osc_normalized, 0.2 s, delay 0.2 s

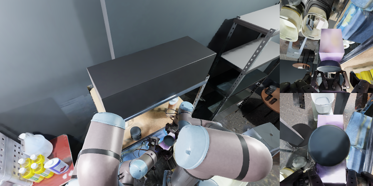R 348 -217 18, -19 18 -97, 68 73 0, 55. L 273 -153 90, 61 -57 -54, 68 73 1, 87. Camera -80 -4 989, 66 1 -75, -1 -100 -2

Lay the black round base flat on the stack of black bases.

[0.000, 0.000, 0.000, 0.000, 0.000, 0.000, 0.68, 0.032, -0.028, -0.027, 0.000, 0.000, 0.000, -1.00]
